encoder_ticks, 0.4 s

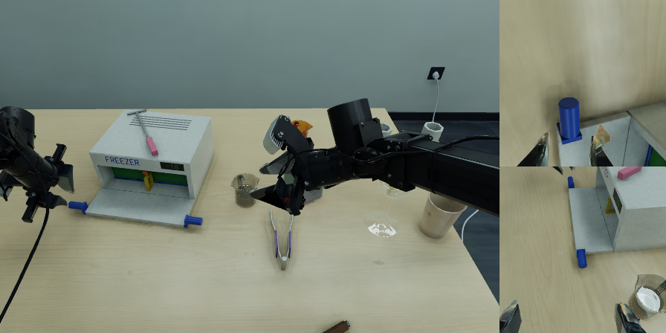R joints 24 106 85 -17 -41 -30, 416 4 185, 25 84 -48, 96 -28 0, 64. L joints 17 128 112 -53 9 -64, 505 429 60, 35 -6 -94, 92 -16 35, 29. Camera -34 30 605, 76 0 -65, -1 -100 0
2316,3257,3011,1852,1578,1702,64,2236,3508,3327,1443,2153,1320,29

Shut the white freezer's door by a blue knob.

2316,3257,3011,1852,1578,1702,66,2233,3523,3319,1461,2151,1314,30
